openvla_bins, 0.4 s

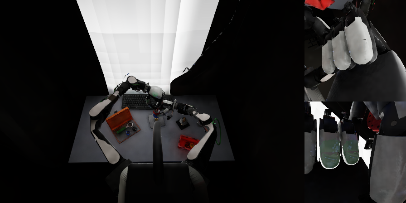R 33 92 1190, -74 41 -52, 65 63 -42, 21, tips 38 93 75, 40 49 82, 18 74 8, 34 71 -5, 48 69 -18. L 20 34 1078, 5 97 25, 100 -5 -1, 28, tips 29 -96 89, 32 -45 95, 16 -73 20, 28 -76 2, 48 -71 -4. Camera 1170, 0 -55 -83

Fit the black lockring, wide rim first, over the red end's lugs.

128 128 128 128 128 128 25 128 128 128 128 128 128 128 128 128 128 128 128 128 128 128 133 123 131 128 126 126 36 128 128 128 128 128 128 128 128 128 128 128 128 128 128 128
